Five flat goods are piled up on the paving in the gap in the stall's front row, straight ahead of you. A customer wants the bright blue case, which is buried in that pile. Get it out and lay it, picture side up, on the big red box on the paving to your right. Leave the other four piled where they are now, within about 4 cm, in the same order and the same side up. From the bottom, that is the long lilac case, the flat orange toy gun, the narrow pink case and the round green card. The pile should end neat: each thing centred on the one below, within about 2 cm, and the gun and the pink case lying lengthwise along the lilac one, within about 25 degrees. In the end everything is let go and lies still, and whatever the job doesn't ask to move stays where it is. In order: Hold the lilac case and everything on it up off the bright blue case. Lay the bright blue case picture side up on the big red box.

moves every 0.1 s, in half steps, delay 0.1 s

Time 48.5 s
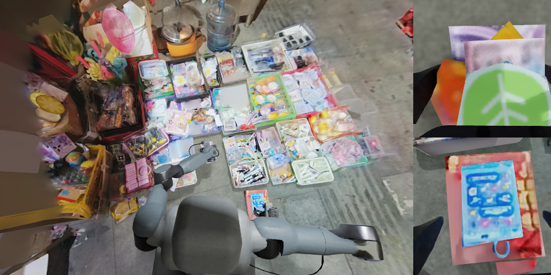C569 R590840258498590544600500506101e639696221 L501874372494591542597495525100e443763290

L511498511
L513498509
L515498509
L511500507
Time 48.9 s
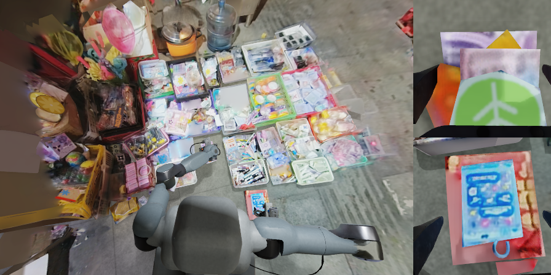C569 R590840258498590544600500506101e639696221 L502873374494590542597495525100e446762291

L506500504e503492510
Le499492508
hold
hold
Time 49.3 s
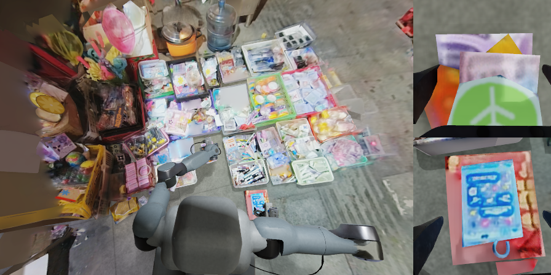C569 R590840258498590544600500506101e639696221 L503873374494590542597495524100e447761292

hold
L496496502
L490494503
L492478503
L498462500
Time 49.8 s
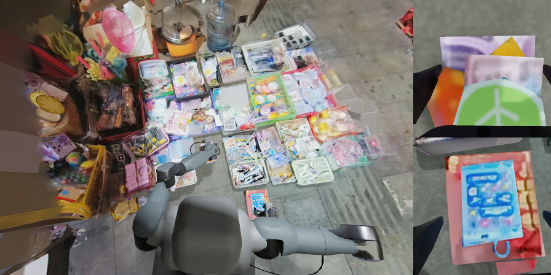C569 R590840258498590544600500506101e639696221 L501872374493590542597496525100e444760293

L510432495
L511412489
L522408470
L528414452
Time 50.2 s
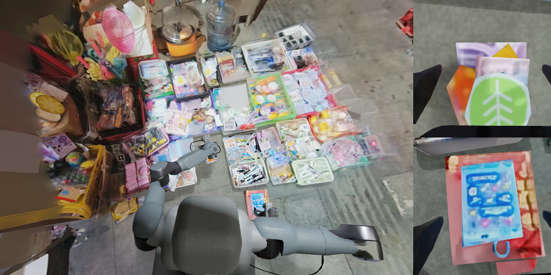C569 R590840258498590544600500506101e639696221 L501857372492590542597496526100e436759293

L528442454
L523464464
L508486479
L503496492
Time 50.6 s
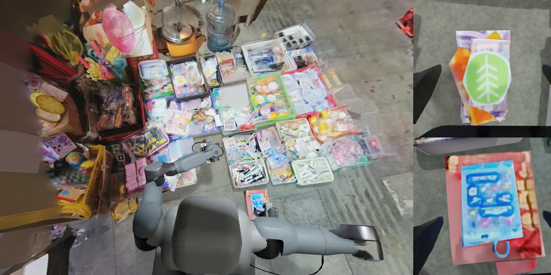C569 R590840258498590544600500506101e639696221 L505848365494590543597495524100e431758293

L500502496
L500502496
hold
hold
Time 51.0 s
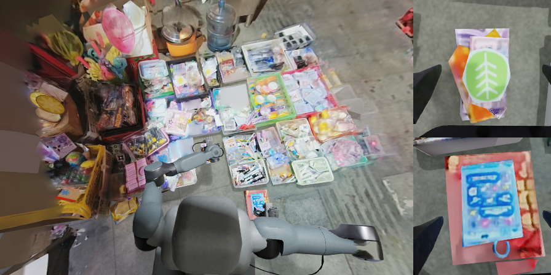C569 R590840258498590544600500506101e639696221 L505848365494590542597495524100e431758293

hold
hold
hold
hold
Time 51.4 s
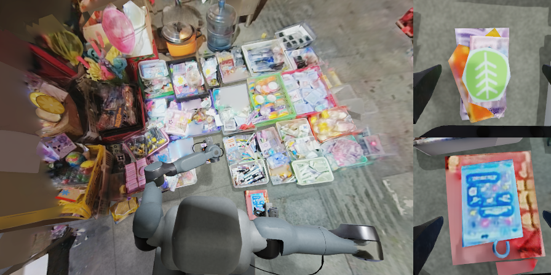C569 R590840258498590544600500506101e639696221 L505848365494590542597495524100e431758293

hold
hold
hold
hold
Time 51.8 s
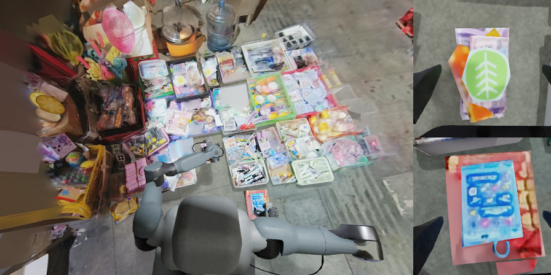C569 R590840258498590544600500506101e639696221 L505848365494590542597495524100e431758293

done
